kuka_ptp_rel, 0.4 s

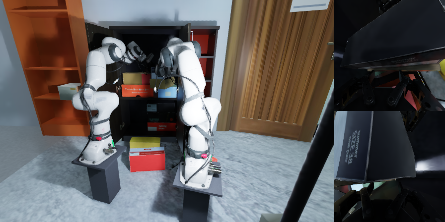R joints 59 24 -36 -99 19 179 -82, 763 55 766, 83 27 -48, 51 -4 86, 74. L joints 24 26 -28 -75 -23 123 112, 787 228 769, 41 -50 -76, -86 8 -51, 74. Camera -730 -333 921, 91 26 -33, 27 -96 1

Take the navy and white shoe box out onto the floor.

R: PTP_REL {A1 -3.22, A2 0.58, A3 3.35, A4 1.52, A5 0.73, A6 -0.06, A7 -1.20}
R: GRIP(74.1)
L: PTP_REL {A1 -1.25, A2 0.00, A3 0.67, A4 0.16, A5 1.25, A6 0.69, A7 -1.25}
L: GRIP(74.2)
